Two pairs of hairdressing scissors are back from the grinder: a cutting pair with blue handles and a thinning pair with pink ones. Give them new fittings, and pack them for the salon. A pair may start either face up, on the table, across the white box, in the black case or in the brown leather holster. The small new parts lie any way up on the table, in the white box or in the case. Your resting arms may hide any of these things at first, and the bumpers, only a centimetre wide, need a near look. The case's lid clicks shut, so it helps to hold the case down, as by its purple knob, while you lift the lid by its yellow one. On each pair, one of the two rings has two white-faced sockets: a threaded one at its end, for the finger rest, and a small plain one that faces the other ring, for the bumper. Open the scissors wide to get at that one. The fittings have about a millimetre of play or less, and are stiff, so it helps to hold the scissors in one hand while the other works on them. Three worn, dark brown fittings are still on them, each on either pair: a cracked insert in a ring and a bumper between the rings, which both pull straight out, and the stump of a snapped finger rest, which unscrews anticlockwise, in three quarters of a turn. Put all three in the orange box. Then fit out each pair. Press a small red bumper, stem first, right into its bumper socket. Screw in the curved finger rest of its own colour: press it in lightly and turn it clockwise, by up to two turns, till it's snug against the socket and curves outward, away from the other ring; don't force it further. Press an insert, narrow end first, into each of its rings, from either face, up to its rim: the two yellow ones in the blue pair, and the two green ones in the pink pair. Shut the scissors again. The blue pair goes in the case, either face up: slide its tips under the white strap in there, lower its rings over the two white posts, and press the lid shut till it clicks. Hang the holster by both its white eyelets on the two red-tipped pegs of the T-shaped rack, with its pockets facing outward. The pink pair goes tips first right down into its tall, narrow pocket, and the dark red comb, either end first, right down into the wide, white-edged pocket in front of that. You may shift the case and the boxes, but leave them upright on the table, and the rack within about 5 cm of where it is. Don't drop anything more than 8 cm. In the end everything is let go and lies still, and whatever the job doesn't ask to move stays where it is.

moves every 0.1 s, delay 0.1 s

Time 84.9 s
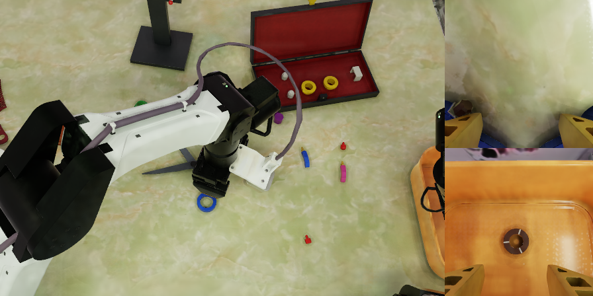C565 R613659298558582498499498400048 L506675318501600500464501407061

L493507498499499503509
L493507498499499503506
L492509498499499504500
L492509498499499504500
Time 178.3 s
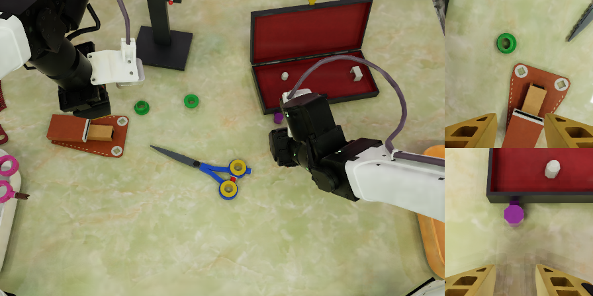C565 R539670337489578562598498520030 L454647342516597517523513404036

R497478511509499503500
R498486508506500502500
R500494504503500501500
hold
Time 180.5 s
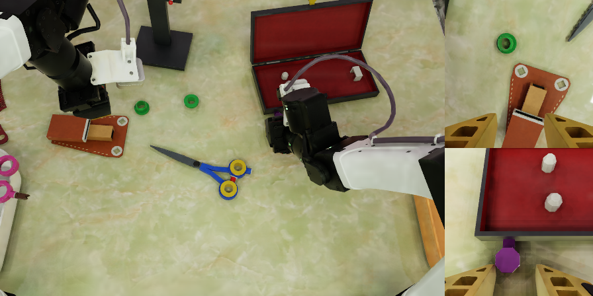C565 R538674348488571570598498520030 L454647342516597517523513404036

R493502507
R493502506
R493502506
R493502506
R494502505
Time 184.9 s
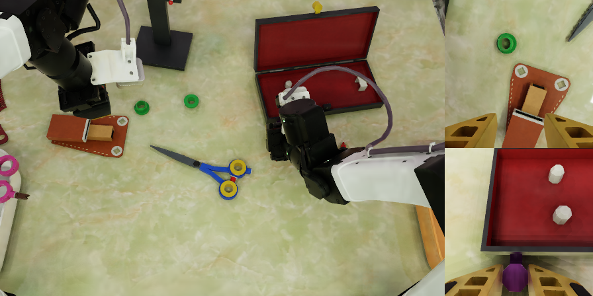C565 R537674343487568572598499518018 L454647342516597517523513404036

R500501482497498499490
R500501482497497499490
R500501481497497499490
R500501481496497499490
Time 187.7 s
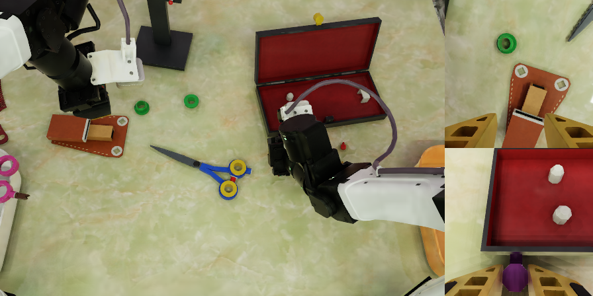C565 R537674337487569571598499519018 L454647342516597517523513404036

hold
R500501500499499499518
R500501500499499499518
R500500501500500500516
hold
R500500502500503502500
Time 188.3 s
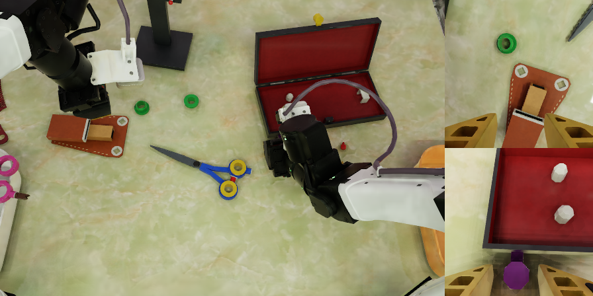C565 R537674336487570570598497522034 L454647342516597517523513404036

R500500502500503502500
R501483496500503502500
R502465491
R503456488
R501452491504503503500
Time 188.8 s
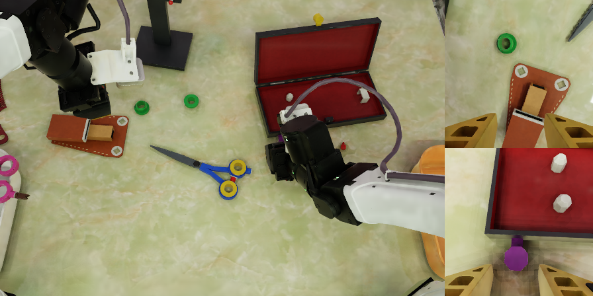C565 R538672332487573567597497523035 L454647342516597517523513404036

R511467489501504502500
R521481485498506501500
R529488481495507501491
R534493478494508501491
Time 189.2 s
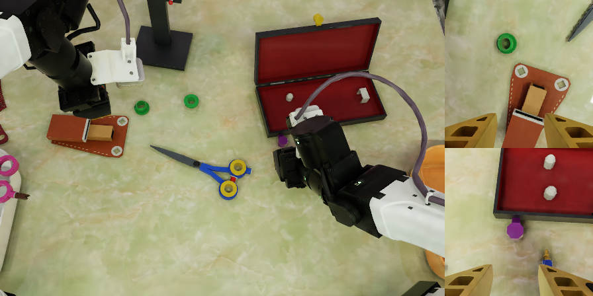C565 R542664324487577562597497523031 L454647342516597517523513404036

R526500485496507501494
R514505495499505501500
R504503503502504502500
R501497509505504502500
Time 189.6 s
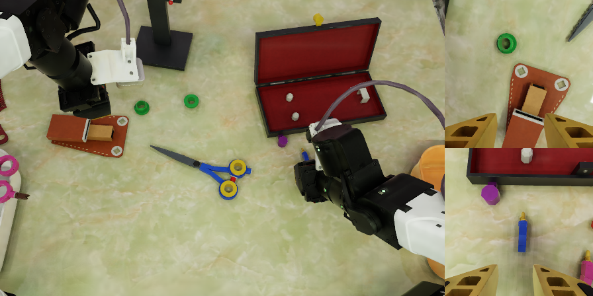C565 R548667318490582556598497521026 L454647342516597517523513404036

R501493512507505502500
R500491513507505503500
R501491513507505503500
R501491513507505503500
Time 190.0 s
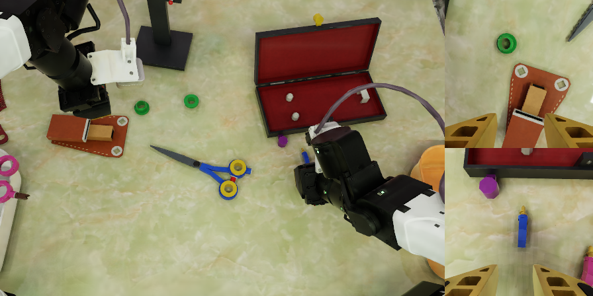C565 R549668317490583555598498521026 L454647342516597517523513404036

R500491513507504502500
R500491513507503502500
R500491512507503501500
R501493509505502500500
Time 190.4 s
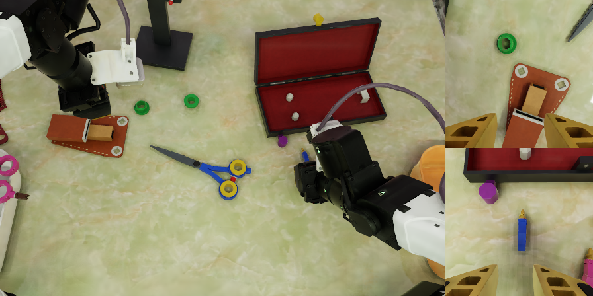C565 R548667319490581558598499518026 L454647342516597517523513404036

R501495506504501500500
R500498503
hold
hold
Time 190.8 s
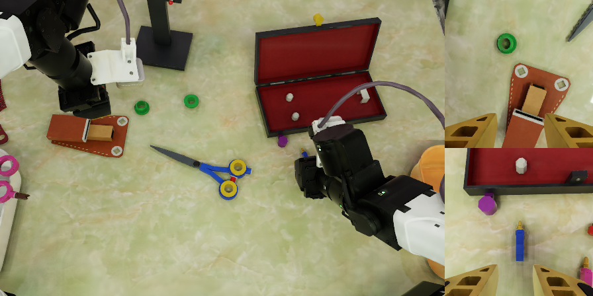C565 R548666321490579560599499517026 L454647342516597517523513404036

hold
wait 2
R500507503
R500512507
R500515510
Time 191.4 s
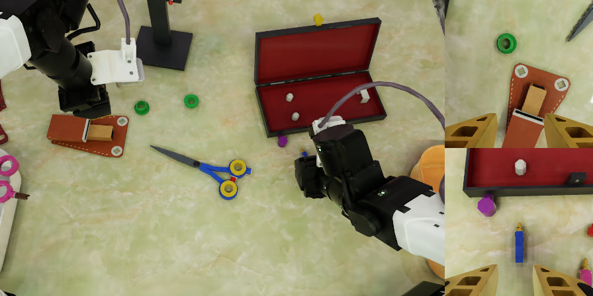C565 R549667322491579561599499516026 L454647342516597517523513404036

R499514510
R497510509
R495507508
R495507507
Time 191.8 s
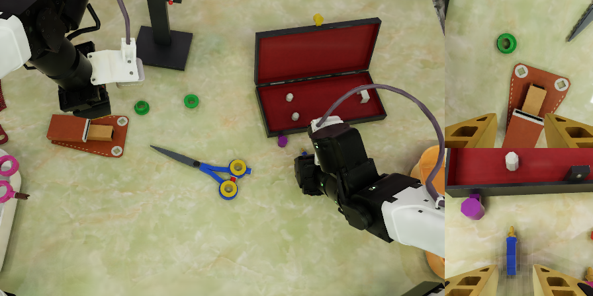C565 R550671324493579561599498514026 L454647342516597517523513404036

R495508507500498501500
R495508506
R495507505
R496504504
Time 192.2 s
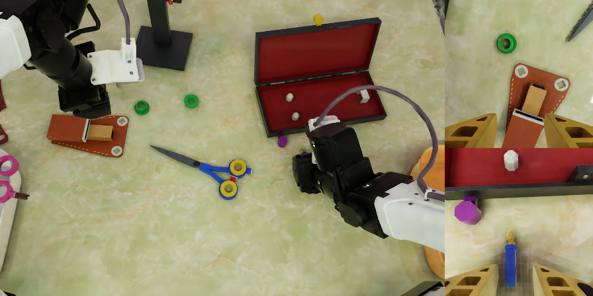C565 R549673325493579561599498514026 L454647342516597517523513404036

R496501503
R496501502
R496502501499497501500
R496502501499497501500
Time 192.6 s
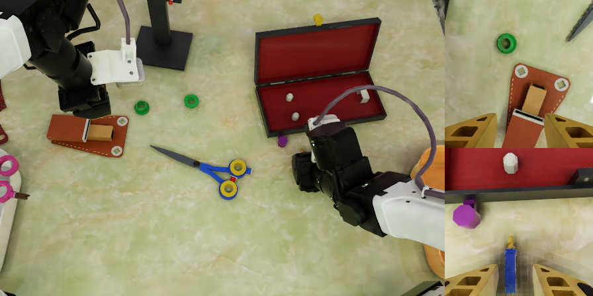C565 R549673326493579561599498514026 L454647342516597517523513404036

R496501500499497501500
R495500500
R496499500
R497499501
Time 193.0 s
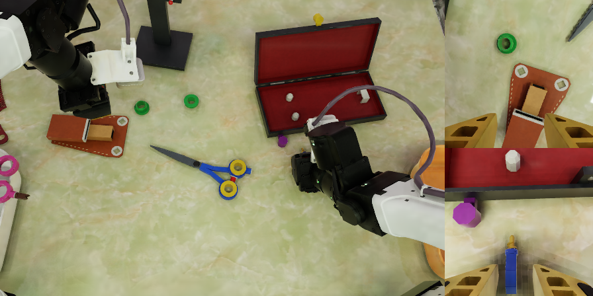C565 R549674326492579561599498516026 L454647342516597517523513404036

R498499501
hold
R499499502
R500499502
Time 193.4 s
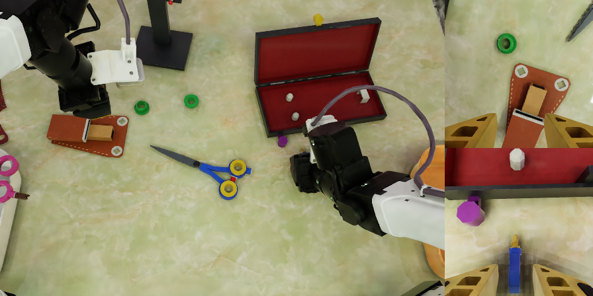C565 R548674326491579560599499517026 L454647342516597517523513404036

R500499502
R500498501
R499498501
hold
R500498501
R500498501500500500474
R500499501500500500474
R500499501500500500490
R500500500500500500493
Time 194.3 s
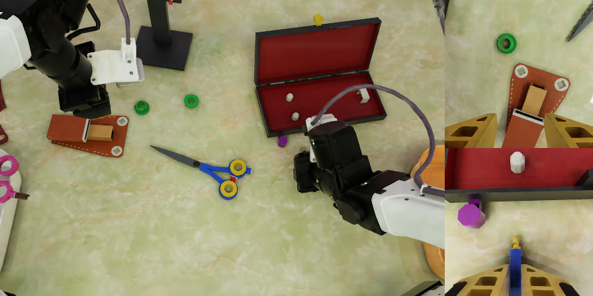C565 R548674326490579561599499517007 L454647342516597517523513404036

R501500499500500499493
R500500499500500499493
hold
hold
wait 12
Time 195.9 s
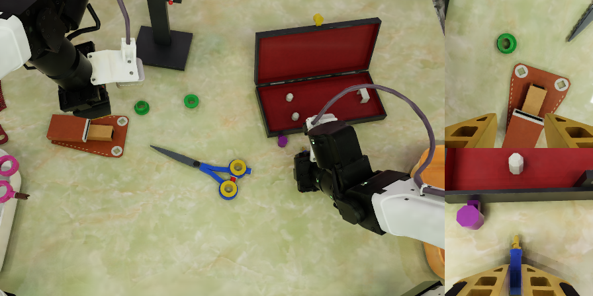C565 R549674327491579561599499516007 L454647342516597517523513404036

hold
R502480490
R503460481
R490466482500495501493
R477487485499489500493
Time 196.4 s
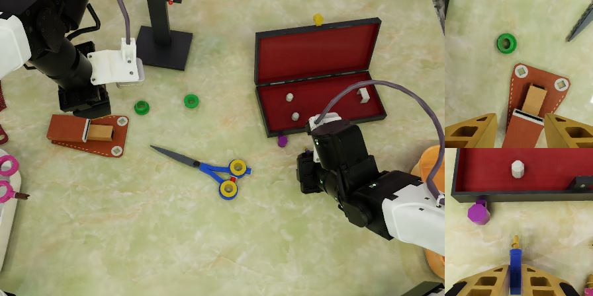C565 R548666325490577563598499518007 L454647342516597517523513404036

R457508483494480498493
R442510481493472497493
R426500485496465499493
R416496487498461502493
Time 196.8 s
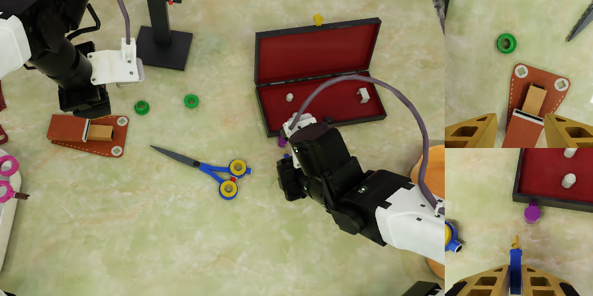C565 R535664320480579558593497537007 L454647342516597517523513404036

R413501485497458502493
R412504483497457502493
R412506484498457503493
R413507484498457504493
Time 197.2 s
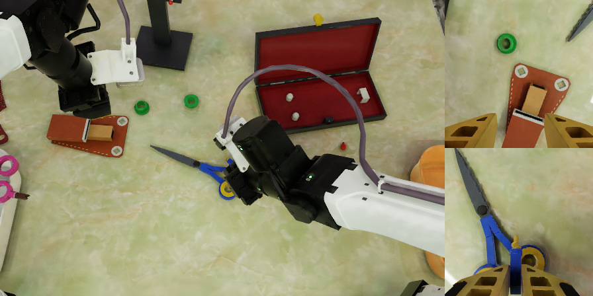C565 R506664317459581542568496573007 L454647342516597517523513404036

R426508485498462504493
R439507486498468504493
R463505487498478504493
R480504488497486504493
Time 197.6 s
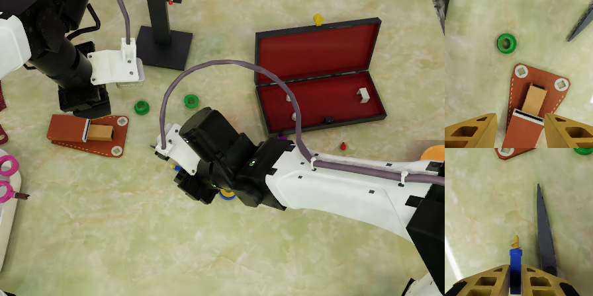C565 R488666315448580530545496589007 L454647342516597517523513404036

R492505490497491503493
R494506491496493502493
R494506492496495502493
R495506493496495502493
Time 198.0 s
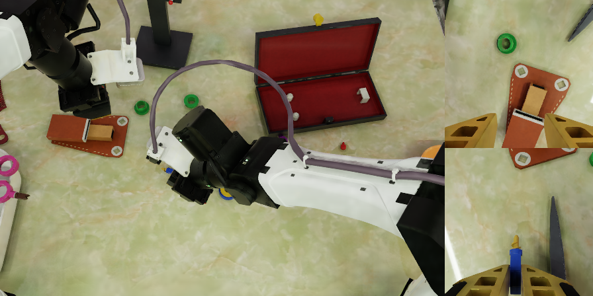C565 R485665314446580526538496592007 L454647342516597517523513404036

R495505494497496502493
R496503496498498502493
R497500499
R498500501
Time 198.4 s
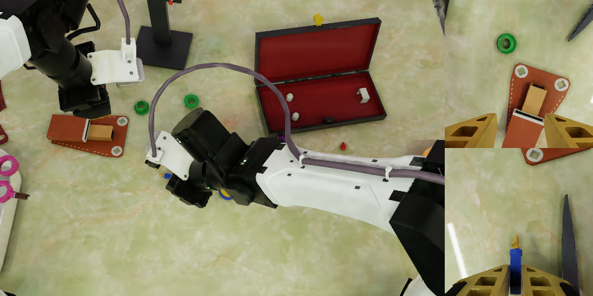C565 R485667312444580522535499594007 L454647342516597517523513404036

R499500501
R499500502
hold
hold
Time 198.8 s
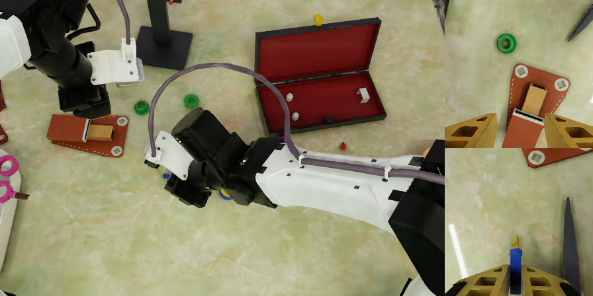C565 R484667312444580522535500594007 L454647342516597517523513404036

hold
R502501500
R502502500
R502502500
R502507500
R502512500
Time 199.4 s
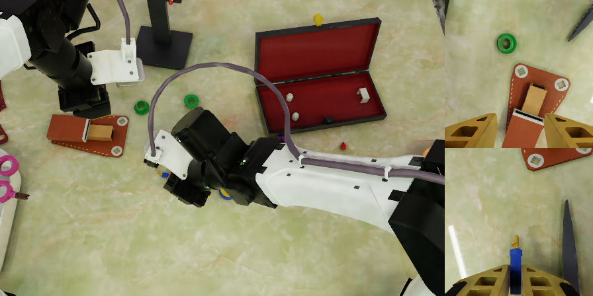C565 R484666312443579522535499594007 L454647342516597517523513404036

R503515500
R504515499
R503512500
R501507501
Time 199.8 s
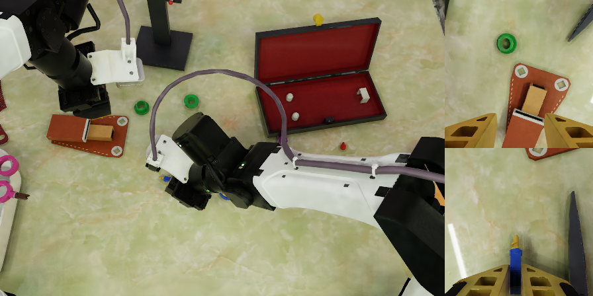C565 R484670312444580521535500594007 L454647342516597517523513404036

R501507501
R502509501
R502510500
R503508500
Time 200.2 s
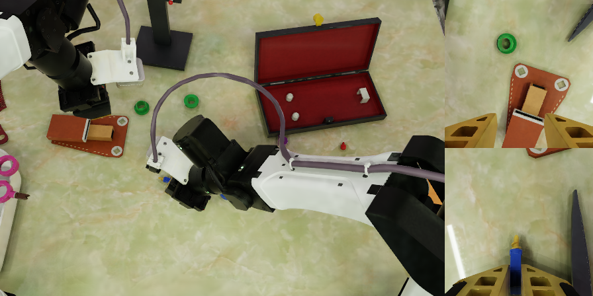C565 R484672312443579522535499594007 L454647342516597517523513404036

R502504500
R502502501
R502502500
R503502500
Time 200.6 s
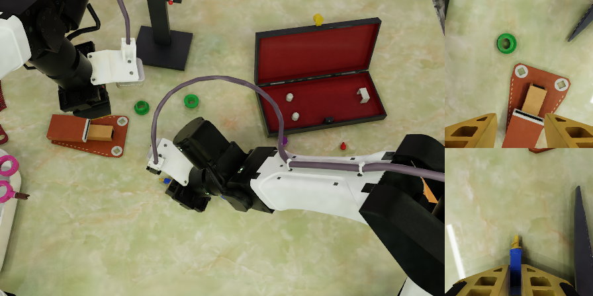C565 R484673312443579522535499594007 L454647342516597517523513404036

R503502500
R502502500
hold
hold
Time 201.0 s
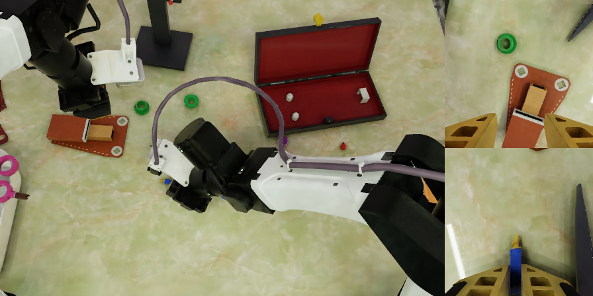C565 R484674312443579522535500594007 L454647342516597517523513404036

R501500501500500500516
R501500501500500500516
R501500500500500500513
hold
hold
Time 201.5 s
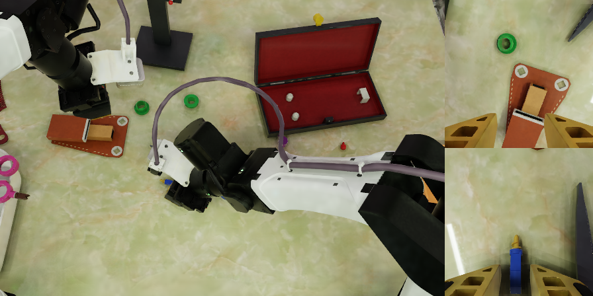C565 R484674312443580522535500594022 L454647342516597517523513404036

hold
R499475500
R499451500
R509451509500503499500
R518455518501507500500
R540472531500514498500 L507506491499506499500
R558488539497519495500 L514512482497512498500
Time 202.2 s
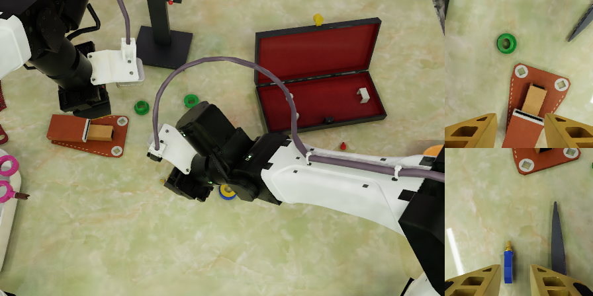C565 R488663317444579526540499592022 L454647342517597517523513404036

R567487543496522494500 L528523465494522495500
R569484542497523495500 L538529453493531493500
R558481532497519495500 L545530447493537491494
R546479525498516496500 L547527446494539489494
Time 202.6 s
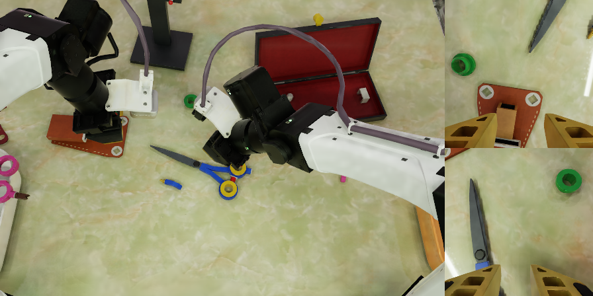C565 R505662332453581534559500581022 L462657331521598503504503400035

R527481513499509497500 L541520457496534489495
R512481505500505498500 L533516465497528490500
R504481501 L519509480498518493500
R502481501 L509507489499510495500
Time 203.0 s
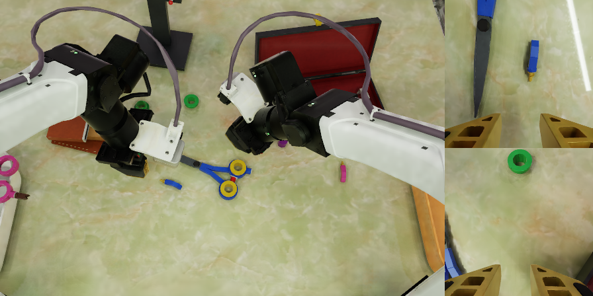C565 R514662336459584536566500575022 L474663318528595491472499404029

R502480502 L503505494498505497500
R502480502 L500506494498503498500
R501482502 L500506493497503499500
R501489501 L499506494497502499500
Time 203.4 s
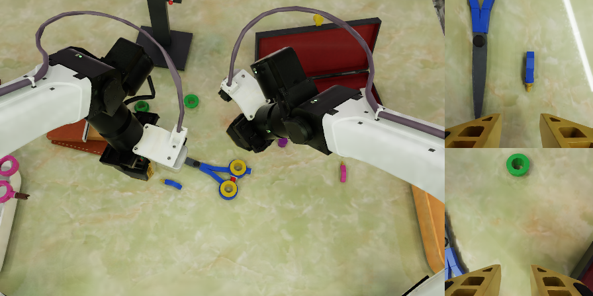C565 R514659337459583538567499574022 L476663317530595490467501406029

R501499499 L499505494
R501504498 L499503496
R500503498 L499501498
R499503499
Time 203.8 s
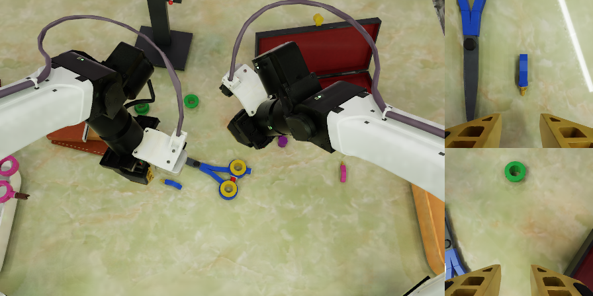C565 R515657337460583539568499574022 L476665316531594488465499406029

R499502499
R499502500
R499502500
R499502500
R499502500
R499502500
R499502500 L503508497
L506515496
L508519496
L509514498501500500500
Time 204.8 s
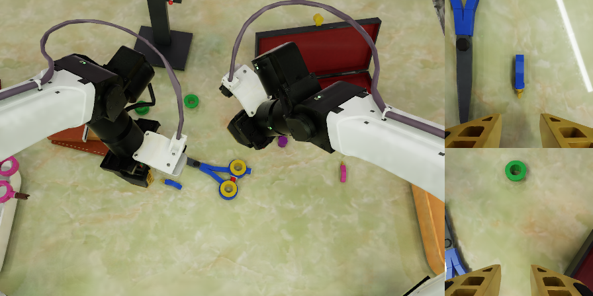C565 R515657337460583538567499574022 L476667314530594486464497407029

L509511501
L509509503503499499500
L508510502
L507510501
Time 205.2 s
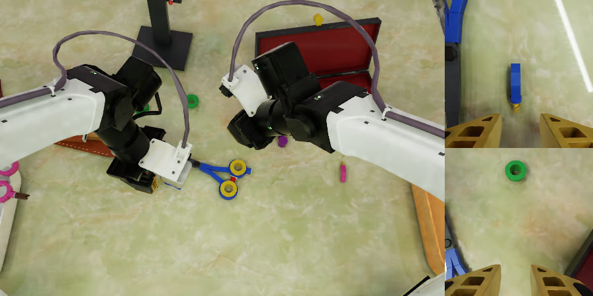C565 R515657337460583538567499574022 L478671313530594485463498407029

L506508502
L506508502
L506509502
L506508501
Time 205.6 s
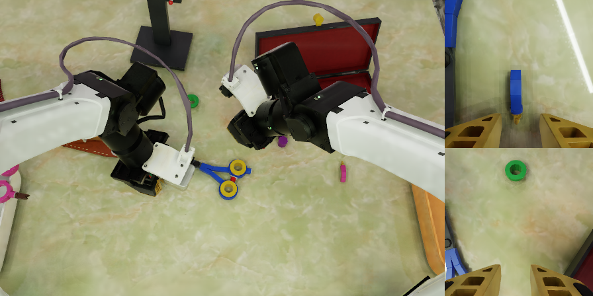C565 R515657337460583538567499574022 L479673313531594486463498407029

L505505502
L504502503
L503501503
L503501502
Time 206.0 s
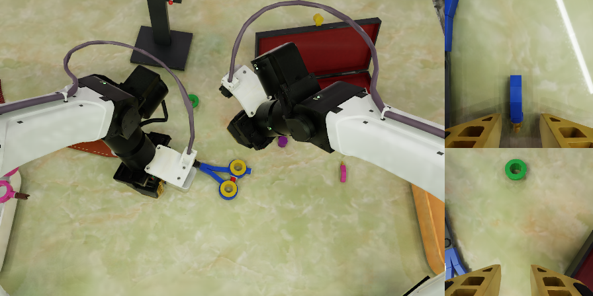C565 R515657336460583538567499574022 L480675313531594486463498407029

L502501502
L502501502
hold
hold
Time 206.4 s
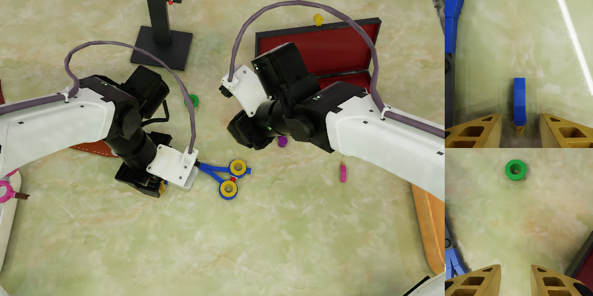C565 R515657337460583538567499574022 L481675313531594487464499407029

hold
hold
hold
L499501500500500501472
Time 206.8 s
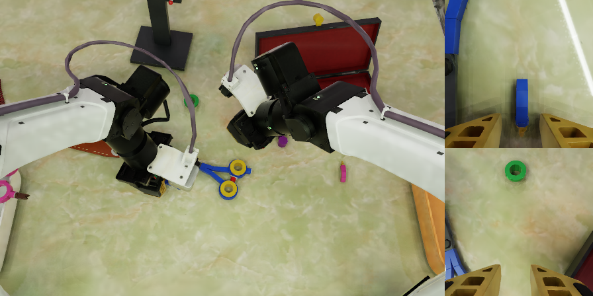C565 R515657337460583538567499574022 L481675314531594487464499407029

L499500500500500501472
L499500500500500501489
L499501500500500501493
L499500500500500501493
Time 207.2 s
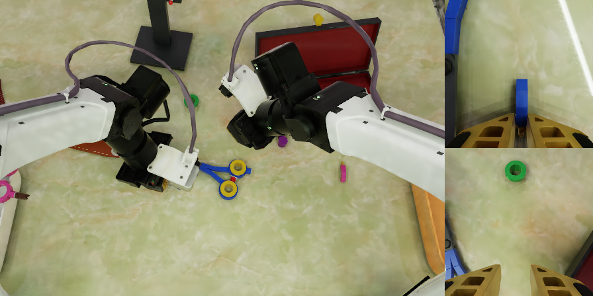C565 R515657337460583538567499574022 L481675314531594487464499407009

L499500500500500501493
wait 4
R501499499494505502500
R502497499488510504500
R503494499477521508500
R504489498467528512500
R506488495460534515500 L494477502
